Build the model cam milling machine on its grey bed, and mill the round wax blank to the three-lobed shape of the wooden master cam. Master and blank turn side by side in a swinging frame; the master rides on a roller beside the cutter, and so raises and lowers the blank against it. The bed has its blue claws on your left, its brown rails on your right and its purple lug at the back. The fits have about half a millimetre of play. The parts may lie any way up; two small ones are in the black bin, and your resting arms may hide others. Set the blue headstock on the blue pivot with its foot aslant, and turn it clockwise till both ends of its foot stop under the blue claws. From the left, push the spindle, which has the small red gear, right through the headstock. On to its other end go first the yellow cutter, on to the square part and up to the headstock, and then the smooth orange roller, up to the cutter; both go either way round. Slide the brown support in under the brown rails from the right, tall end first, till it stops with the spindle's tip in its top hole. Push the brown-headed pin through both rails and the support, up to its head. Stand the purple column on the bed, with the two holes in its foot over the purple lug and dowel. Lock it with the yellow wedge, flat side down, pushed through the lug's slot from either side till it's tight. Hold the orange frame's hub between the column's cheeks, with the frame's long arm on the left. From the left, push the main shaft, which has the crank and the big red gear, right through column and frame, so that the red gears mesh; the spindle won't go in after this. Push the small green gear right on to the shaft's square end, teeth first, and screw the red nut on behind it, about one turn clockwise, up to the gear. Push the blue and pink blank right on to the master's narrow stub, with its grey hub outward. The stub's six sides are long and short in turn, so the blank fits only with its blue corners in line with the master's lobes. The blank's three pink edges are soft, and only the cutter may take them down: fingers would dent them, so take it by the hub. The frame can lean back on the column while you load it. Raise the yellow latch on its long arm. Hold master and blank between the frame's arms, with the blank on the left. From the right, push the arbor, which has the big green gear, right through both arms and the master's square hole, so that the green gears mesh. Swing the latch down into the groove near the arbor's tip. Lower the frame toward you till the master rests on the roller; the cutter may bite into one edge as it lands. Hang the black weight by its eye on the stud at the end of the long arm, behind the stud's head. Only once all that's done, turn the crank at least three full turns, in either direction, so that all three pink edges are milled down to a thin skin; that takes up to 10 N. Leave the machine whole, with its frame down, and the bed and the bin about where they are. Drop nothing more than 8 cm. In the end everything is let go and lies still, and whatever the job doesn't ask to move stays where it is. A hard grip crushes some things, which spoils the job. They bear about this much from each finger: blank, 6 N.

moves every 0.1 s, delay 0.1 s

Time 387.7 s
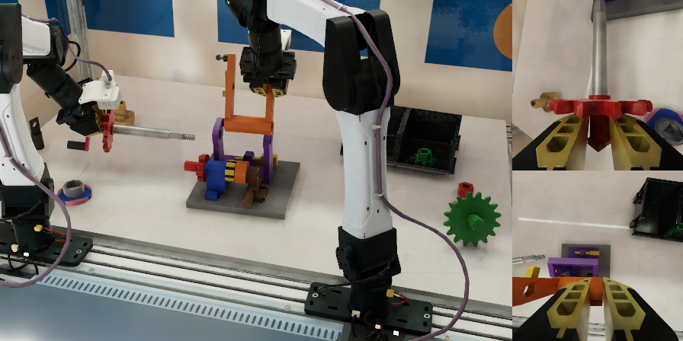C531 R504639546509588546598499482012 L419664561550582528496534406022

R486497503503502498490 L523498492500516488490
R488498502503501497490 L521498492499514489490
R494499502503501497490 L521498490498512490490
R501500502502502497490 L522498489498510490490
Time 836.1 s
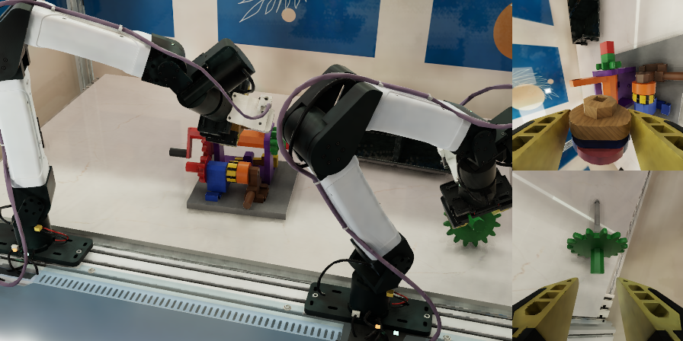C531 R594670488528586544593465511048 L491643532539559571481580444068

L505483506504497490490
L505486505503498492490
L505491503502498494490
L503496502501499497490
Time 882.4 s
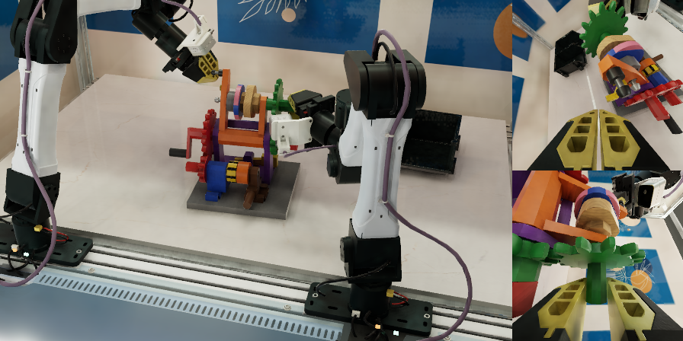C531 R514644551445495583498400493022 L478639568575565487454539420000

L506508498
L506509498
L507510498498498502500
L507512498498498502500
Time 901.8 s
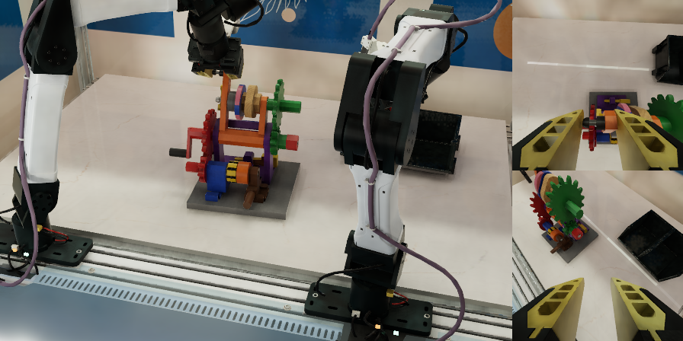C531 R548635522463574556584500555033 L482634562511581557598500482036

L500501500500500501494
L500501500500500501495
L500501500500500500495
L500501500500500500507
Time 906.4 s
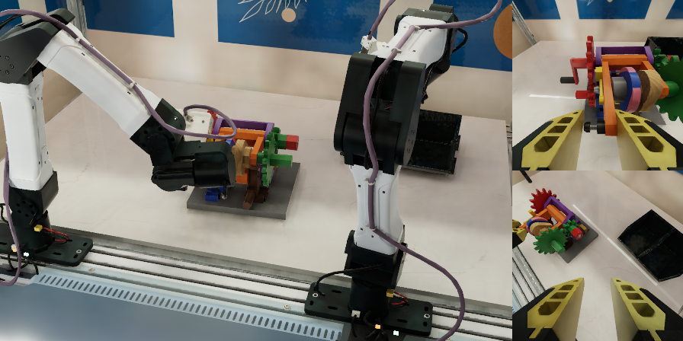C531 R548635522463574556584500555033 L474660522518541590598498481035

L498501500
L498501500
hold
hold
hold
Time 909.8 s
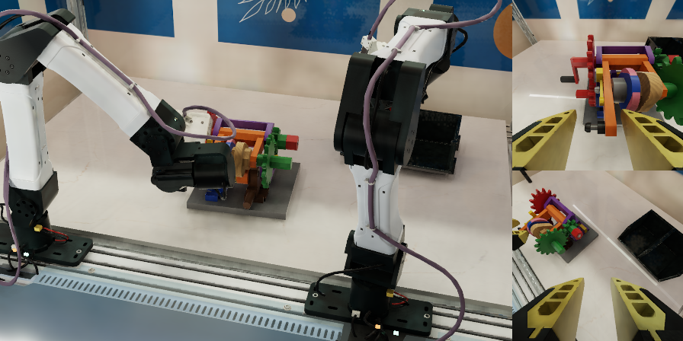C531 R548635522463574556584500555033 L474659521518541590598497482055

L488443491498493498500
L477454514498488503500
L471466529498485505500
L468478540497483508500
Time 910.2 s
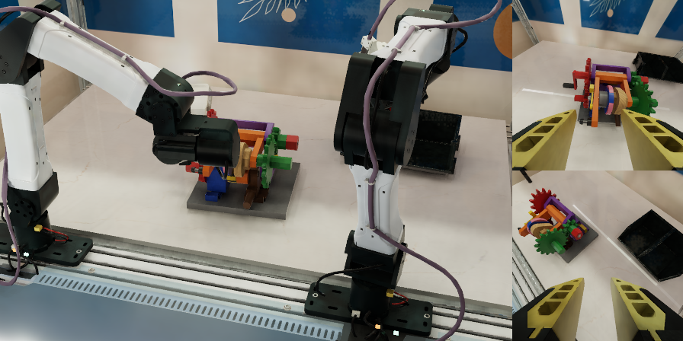C531 R548635522463574556584500555033 L474642520514541590599489489055

L476488529497487507500
L480494527496488506500
L481499530495487506500
L481502533495486506500
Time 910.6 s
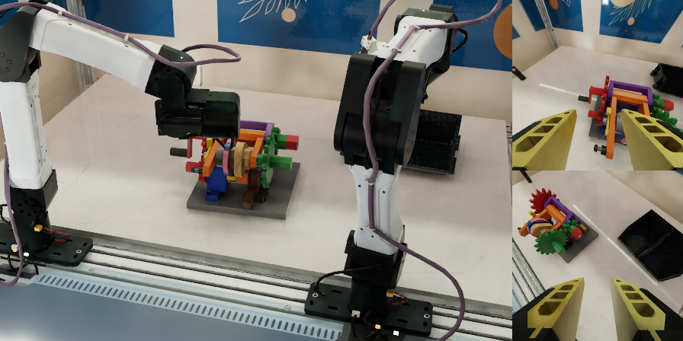C531 R548635522463574556584500555033 L468638531499541591600492505055

L479502535494485506500
L479503532494486507500
L480504531493486508500
L478505531493486508500
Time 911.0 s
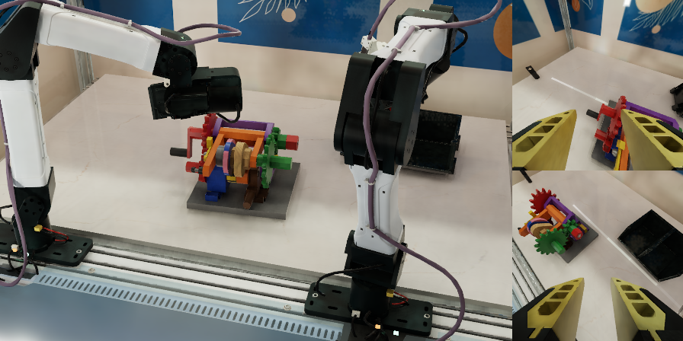C531 R548635522463574556584500555033 L462636543485542589597490521055

L475505531492486507500
L473505530492487507500
L472505530492486505500
L473507529493487504500
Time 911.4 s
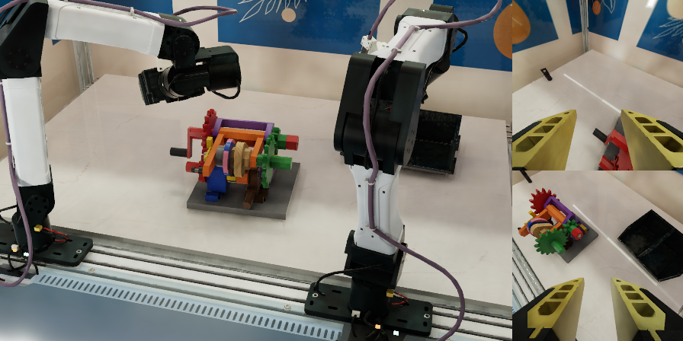C531 R548635522463574556584500555033 L453634555469543585592491538055

L474509529493487503500
L473516526492487503500
L474522525492488503500
L474527524492488502500
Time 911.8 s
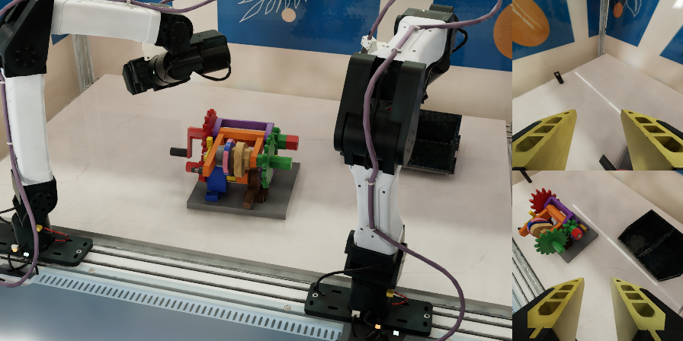C531 R548635522463574556584500555033 L440634565453544576583494555055

L482526517493491501500
L480529516493491501500
L477532517493491501500
L471535520493488501500
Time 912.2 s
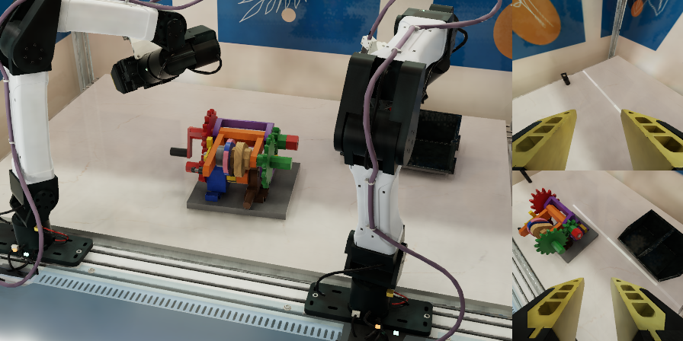C531 R548635522463574556584500555033 L433637571445545571577494564055

L468536520493488500500
L469536519493488499500
L468536517493489499500
L467535516494489498500
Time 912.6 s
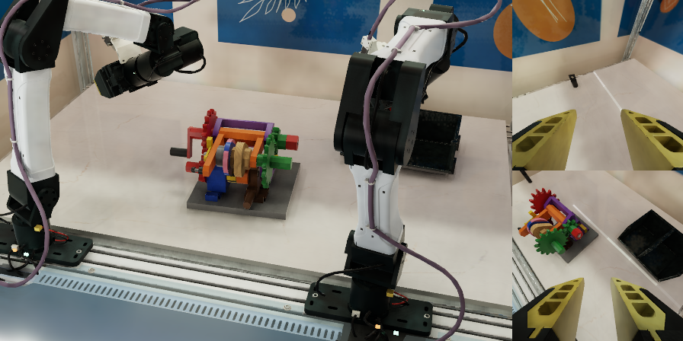C531 R548635522463574556584500555033 L419643578434546559565495576055

L466536513494489498500
L466535512494489498500
L465535511494489498500
L464535509494489498500
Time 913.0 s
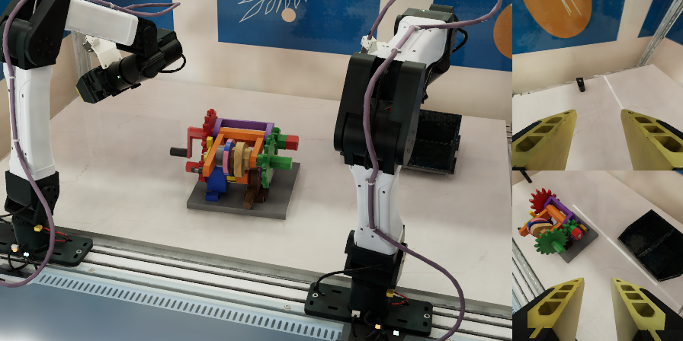C531 R548635522463574556584500555033 L408648582427546550554495584055

L463535507494489497500
L465537505494489497500
L466539504494490497500
L466541503495490497500
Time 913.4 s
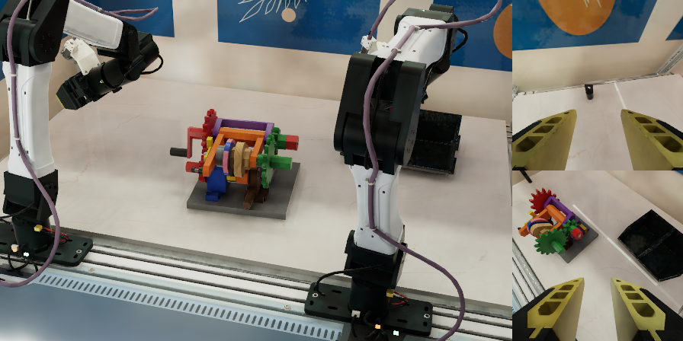C531 R548635522463574556584500555033 L392655584420547537540496592055

L473544502495493497500
L482544502496495497500
L490543502496498497500
L494539503496499497500
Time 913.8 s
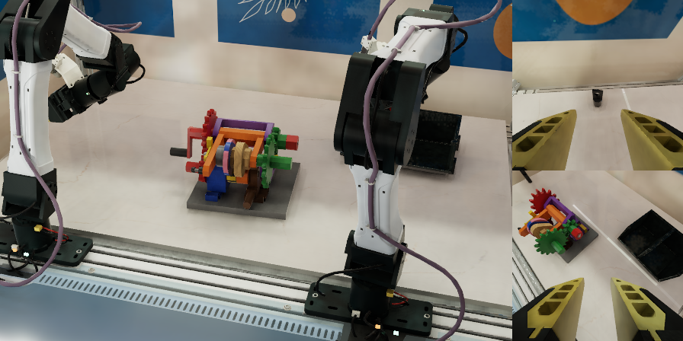C531 R548635522463574556584500555033 L384664584417547530532497595055

L494535502497499497500
L496528501497500497500
L497526500496500497500
L497525501496501498500
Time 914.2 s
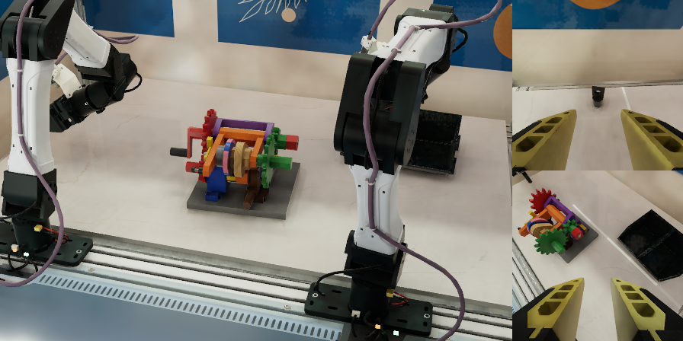C531 R548635522463574556584500555033 L382668585417547529531496595055

L497526501496501498500
L496527499495501499500
L496526500495501499500
L496526500495501499500
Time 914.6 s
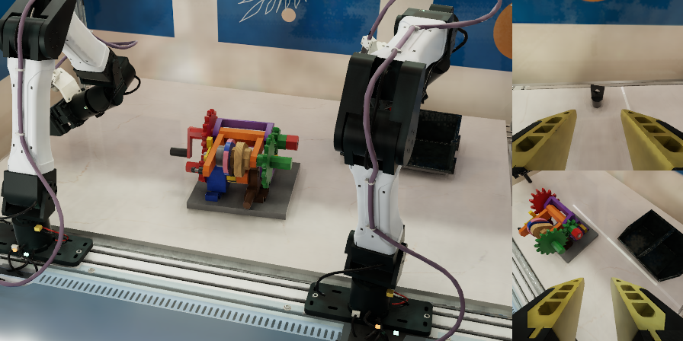C531 R548635522463574556584500555033 L381671585417547530531495595055

L496523499495501499500
L497520498495501499500
L498518498496501499500
L499517498495501498500
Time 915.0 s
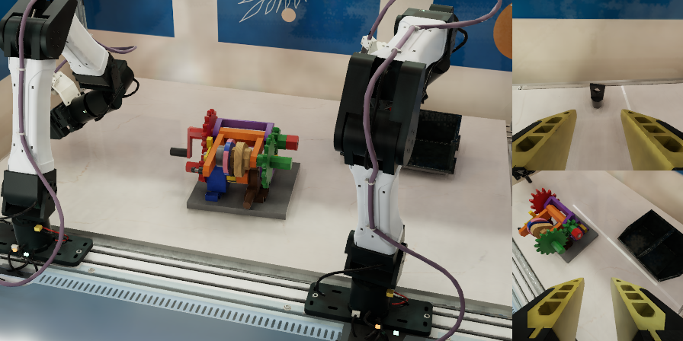C531 R548635522463574556584500555033 L381672586417547530531496595055

L499517497495501499500
L499516497495500499500
L499515497496500498500
L500510498497500498500
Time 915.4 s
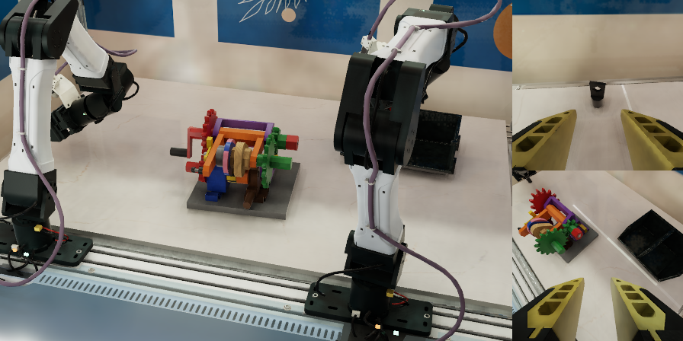C531 R548635522463574556584500555033 L380675585417547528532499595055

L500505499
L501502500
hold
hold
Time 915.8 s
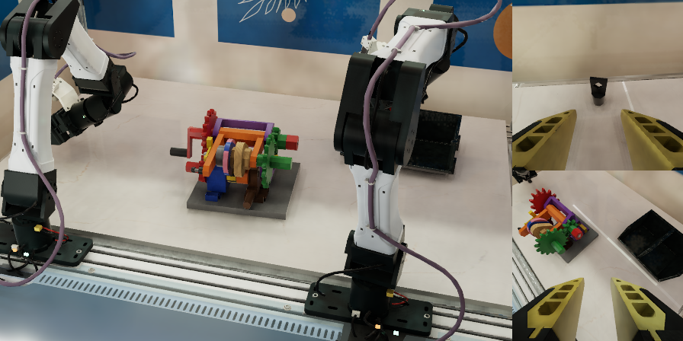C531 R548635522463574556584500555033 L380677585417549528532499595055

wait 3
L498502501
L496504502500500499500
L493507503
L492508504499501498500
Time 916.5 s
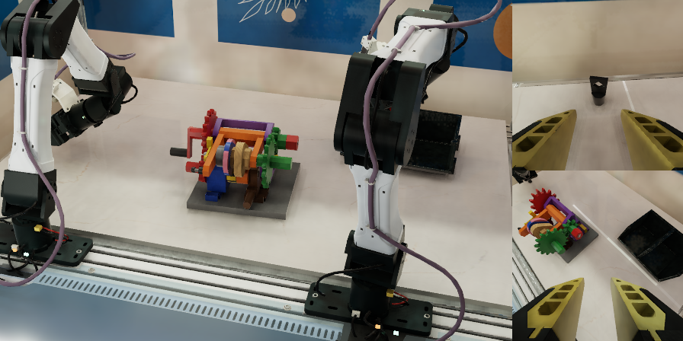C531 R548635522463574556584500555033 L379677585417549528531499595055

L491509505
L491509507
L491508507
L491508508
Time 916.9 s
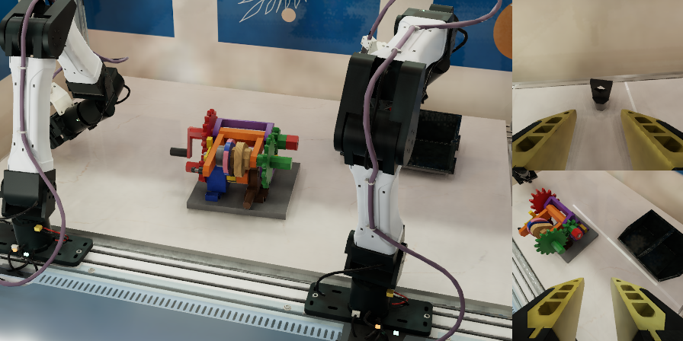C531 R548635522463574556584500555033 L376681586418551527531501595055

L494505507
L495503506
L494502506
L494502505
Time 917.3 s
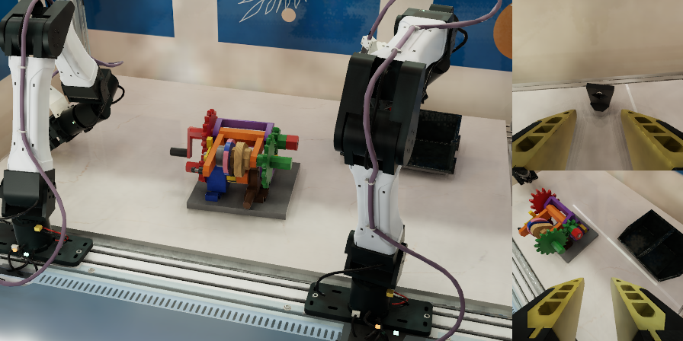C531 R548635522463574556584500555033 L374682587418551527532501595055

L493501505502500501500
L493501504
L494500504502500502500
L496499503
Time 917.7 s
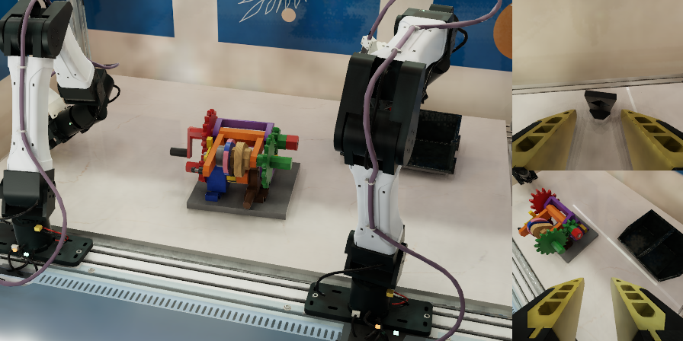C531 R548635522463574556584500555033 L371683588418551527532501595055

L498499503
L499498502
L499498502
L499498501
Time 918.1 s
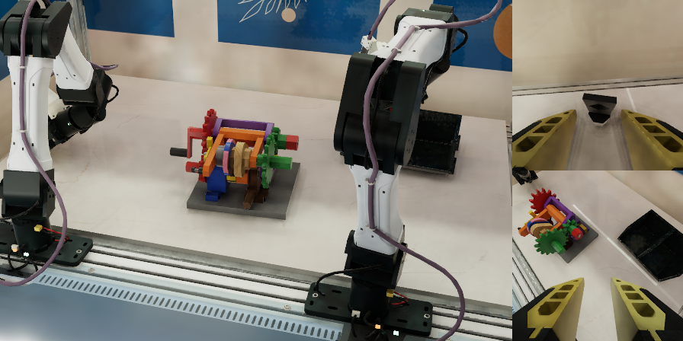C531 R548635522463574556584500555033 L371683588418550527532500595055

L499498501
L499498500
L499498500
L499498500
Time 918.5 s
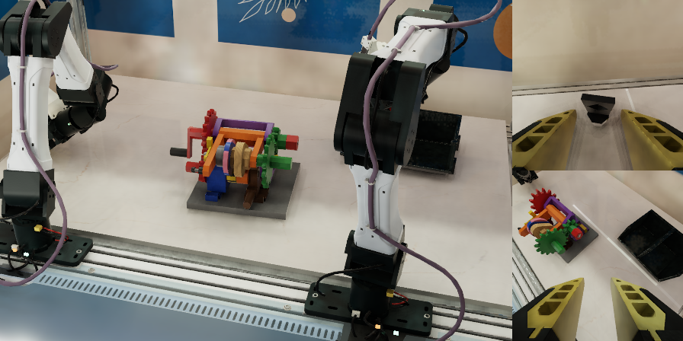C531 R548635522463574556584500555033 L371683589418550528532500595055

L499498499
hold
hold
hold
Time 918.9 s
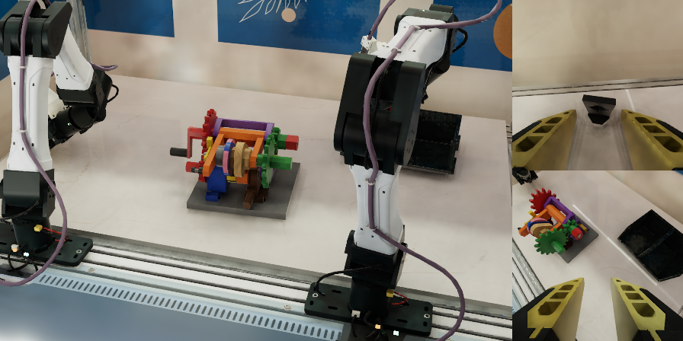C531 R548635522463574556584500555033 L371683589417549528532500595055

L501501501500500499460
L502502502500501498460
L502502502500501498464
L502502502500501498477
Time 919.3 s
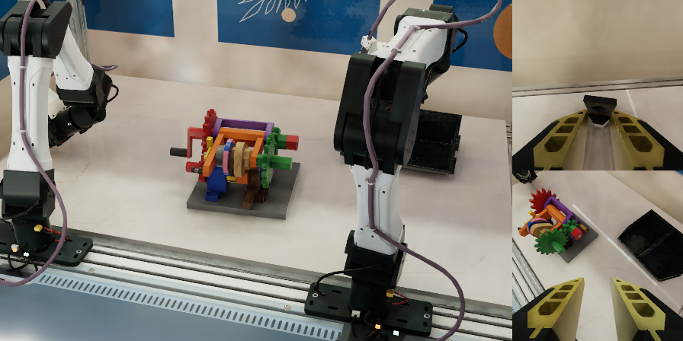C531 R548635522463574556584500555033 L371683589417549528532500595024

L502494502500501498477
L502485502500501498477
L502475501
L501466502501500499490
L501467503
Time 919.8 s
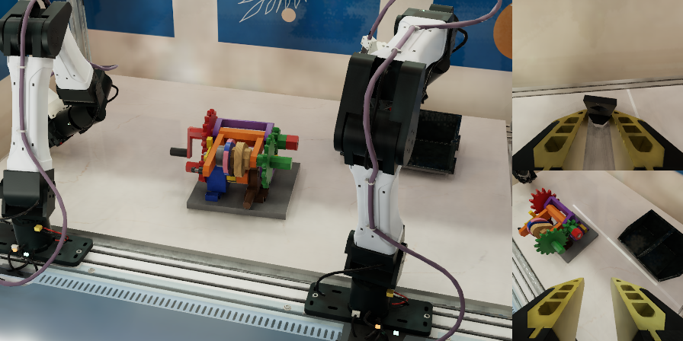C531 R548635522463574556584500555033 L370682587417549527532502595024

L501471506503500499490
L501478505503500499490
L501482504
L501481505503500499490
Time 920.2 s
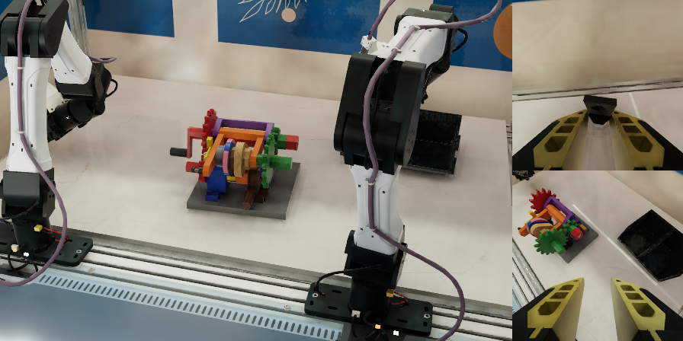C531 R548635522463574556584500555033 L370679588417549526532503595024

L501481506504500499490
L501483506504500499490
L501488504503500499490
L501496501
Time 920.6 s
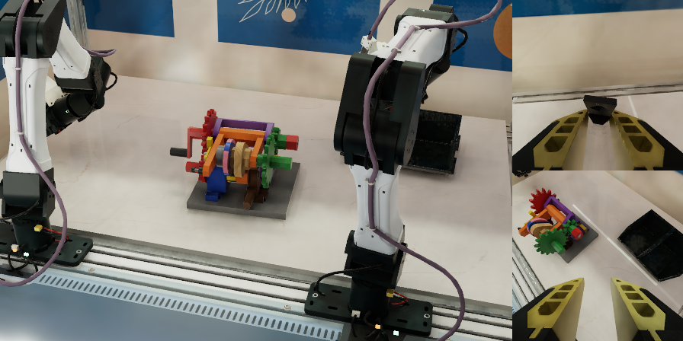C531 R548635522463574556584500555033 L371675589417549528532500595024

hold
hold
hold
hold
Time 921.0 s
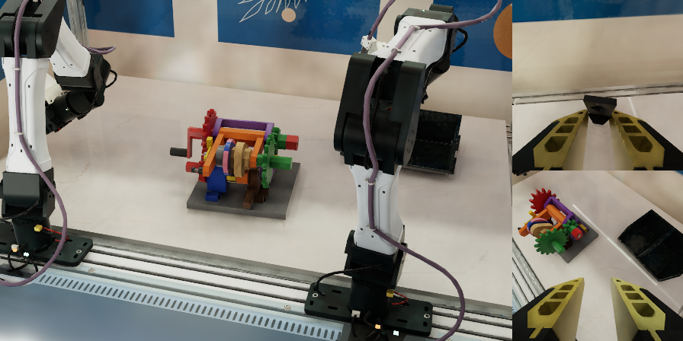C531 R548635522463574556584500555033 L371674589417549528532500595024

L508507496497505496490
L516513491493509494490
L522513489490513492490
L524512487489516492490
L528510488488519491490
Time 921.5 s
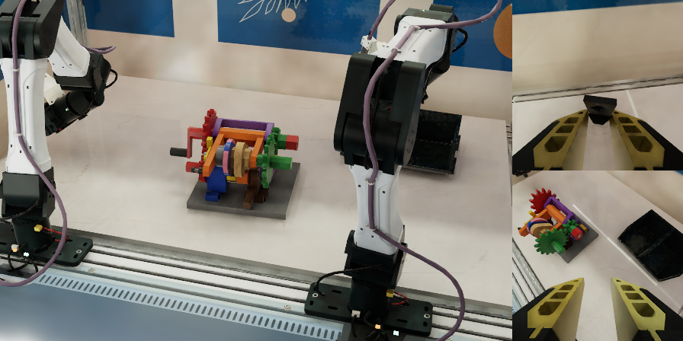C531 R548635522463574556584500555033 L374675588422554531538501593024

L530509486487521490490
L532509486486523490490
L533510484486525490490
L534512483486526491490
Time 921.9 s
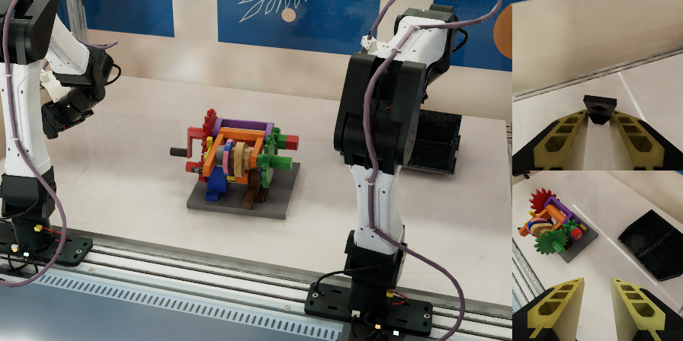C531 R548635522463574556584500555033 L383674585436565541557504582024

L535513482486526491490
L536512482487527492490
L536511481488528492490
L535511479489528492490
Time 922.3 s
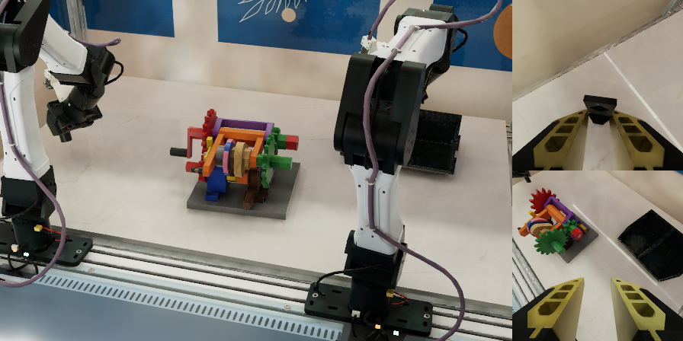C531 R548635522463574556584500555033 L391674581450573546573506569024

L535511479489528492490
L536511478490529492490
L537511478491529493490
L537511476492530493490
